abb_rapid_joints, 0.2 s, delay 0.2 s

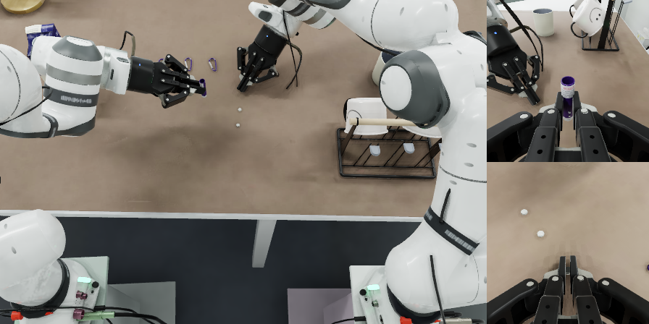R joints 5 43 20 -87 31 103 -129, 504 -24 15, -57 50 -65, 66 75 0, 8. L joints 26 -8 -47 -145 -93 117 135, 421 75 132, 6 -91 -40, -100 -6 0, 12. Camera -146 -27 998, 40 0 -91, 2 -100 1
T_ROB_R: MoveAbsJ [5.0,43.2,20.2,-86.6,30.8,102.8,-128.7], vmax, fine, tool0;
T_ROB_R: g_MoveTo 7.5;
T_ROB_L: MoveAbsJ [25.7,-7.9,-47.1,-145.2,-93.1,116.9,134.9], vmax, fine, tool0;
T_ROB_L: g_MoveTo 12.2;

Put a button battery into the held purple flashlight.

T_ROB_R: MoveAbsJ [5.2,37.7,21.2,-87.6,31.8,99.9,-125.1], vmax, fine, tool0;
T_ROB_R: g_MoveTo 0.4;
T_ROB_L: MoveAbsJ [25.8,-7.9,-47.2,-145.2,-93.1,116.9,134.9], vmax, fine, tool0;
T_ROB_L: g_MoveTo 0.0;
